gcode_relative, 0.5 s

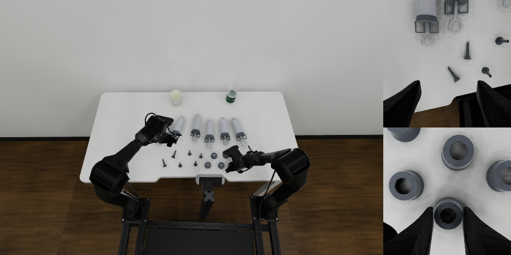R 207 -181 16, 20 14 -97, 50 -86 -2, 31. L 274 176 182, 15 1 -99, -28 -96 -5, 65. Camera -164 45 1079, 50 -1 -87, -1 -100 0

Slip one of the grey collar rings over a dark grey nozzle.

T1 G91 G1 X0.0 Y-0.3 Z23.6 A0.1 B0.1 C-0.1 S19.9
T2 G91 G1 X45.7 Y-36.3 Z-21.9 A0.8 B0.4 C1.1 S63.7
